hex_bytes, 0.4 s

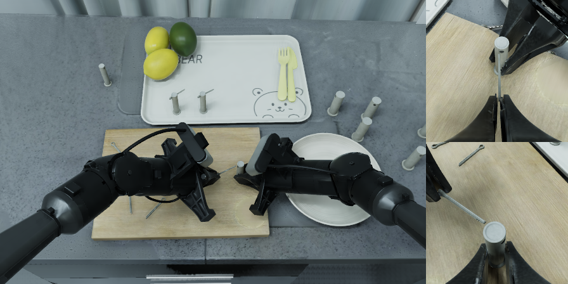R 54 668 323, -71 62 33, 41 -1 91, 13. L -6 629 299, 60 73 33, 47 1 -88, 2. Camera 705, 0 86 51, 100 1 0

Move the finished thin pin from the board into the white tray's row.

7E67F7811806818809FFF800800800800800800FFF
